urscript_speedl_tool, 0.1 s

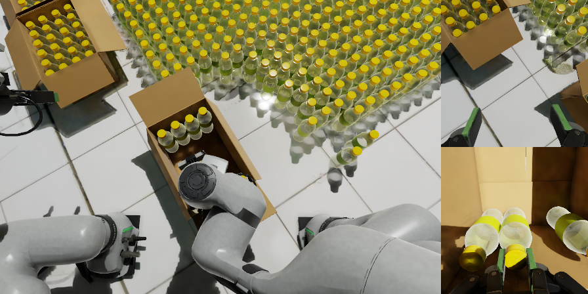R -55 757 60, 0 100 0, 87 0 49, 30. L -488 527 295, 0 88 48, 100 0 0, 91. Camera 929, -4 96 28, 100 4 0

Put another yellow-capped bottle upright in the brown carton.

speedl(in_tool([0.000, 0.000, 0.000, 0.00, 0.00, 0.00]), a=5) # right
rq_move(255) # right
speedl(in_tool([0.000, 0.000, 0.000, 0.00, 0.00, 0.00]), a=5) # left
rq_move(0) # left
